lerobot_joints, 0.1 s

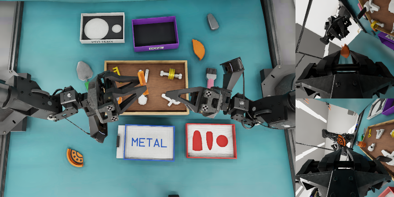R joints 18 9 60 35 -75 65, -18 -61 179, 25 97 5, 22 -1 -98, 19. L joints -12 7 51 -29 -62 153, 0 17 197, 24 -97 2, 72 17 -67, 35. Camera -128 -3 673, 20 0 -98, -2 -100 0
{"right_j1.pos": 18.0, "right_j2.pos": 8.9, "right_j3.pos": 59.8, "right_j4.pos": 34.8, "right_j5.pos": -75.2, "right_j6.pos": 65.5, "right_grip.pos": 30, "left_j1.pos": -11.9, "left_j2.pos": 6.9, "left_j3.pos": 51.1, "left_j4.pos": -28.9, "left_j5.pos": -62.0, "left_j6.pos": 152.9, "left_grip.pos": 54}

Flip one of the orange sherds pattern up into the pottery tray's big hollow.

{"right_j1.pos": 17.8, "right_j2.pos": 8.7, "right_j3.pos": 60.1, "right_j4.pos": 34.6, "right_j5.pos": -75.2, "right_j6.pos": 65.4, "right_grip.pos": 28, "left_j1.pos": -11.8, "left_j2.pos": 8.3, "left_j3.pos": 49.9, "left_j4.pos": -28.6, "left_j5.pos": -64.7, "left_j6.pos": 152.6, "left_grip.pos": 0}
